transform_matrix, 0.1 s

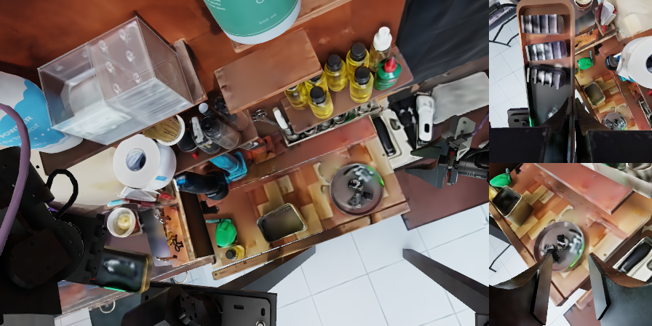R 282 -106 176, 22 95 -24, 90 -29 -32, 41. L 97 372 612, -3 62 -79, 99 -10 -11, 3. Camera 147 20 1070, 14 28 -95, 4 -96 -27
right matrix: 0.373 0.900 0.225 0.282 0.140 -0.294 0.945 -0.106 0.917 -0.322 -0.236 0.176; gripper: 0.041
left matrix: 0.145 0.989 -0.031 0.097 0.783 -0.096 0.615 0.372 0.605 -0.114 -0.788 0.612; gripper: 0.003

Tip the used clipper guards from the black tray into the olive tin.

right matrix: 0.372 0.901 0.225 0.282 0.140 -0.294 0.945 -0.106 0.918 -0.320 -0.236 0.176; gripper: 0.040
left matrix: 0.050 0.993 0.108 0.141 0.719 -0.110 0.686 0.344 0.693 0.043 -0.720 0.626; gripper: 0.000
